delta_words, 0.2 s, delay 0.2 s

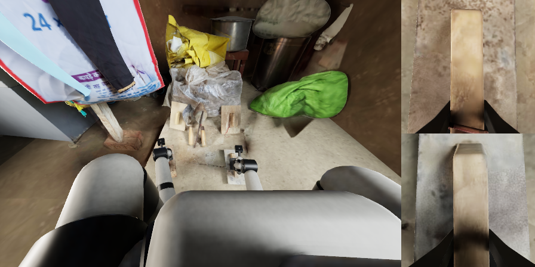R 223 685 398, 2 83 55, 100 1 -5, 24. L -229 671 440, -12 84 52, 97 -1 25, 23. Base. Camera 752, 0 72 70, 100 0 0

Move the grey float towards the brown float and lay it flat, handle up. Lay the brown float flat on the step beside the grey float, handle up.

R left 21 away 4 ccw 1 tipright 1 close 24 L right 53 up 10 near 15 cw 10 close 23 B500500500
